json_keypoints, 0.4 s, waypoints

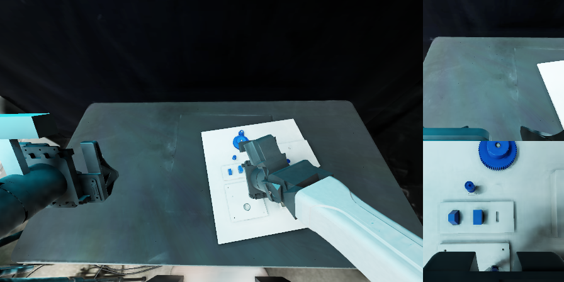R 359 -105 38, 37 5 -93, 16 -99 1, 9. L 338 258 233, 75 2 -67, 2 -100 -1, 74. Camera 232 14 552, 51 3 -86, 1 -100 -2
{"right": {"points": [314.3, -111.0, 149.6, 356.7, -90.7, 38.2, 361.2, -119.8, 38.5]}, "left": {"points": [248.3, 255.4, 312.5, 338.9, 211.0, 232.3, 336.8, 304.9, 233.0]}}

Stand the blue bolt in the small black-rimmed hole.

{"right": {"points": [314.5, -111.1, 147.7, 355.1, -79.6, 36.2, 363.2, -131.1, 36.8]}, "left": {"points": [248.4, 255.2, 312.6, 338.9, 210.7, 232.3, 336.7, 304.7, 232.8]}}
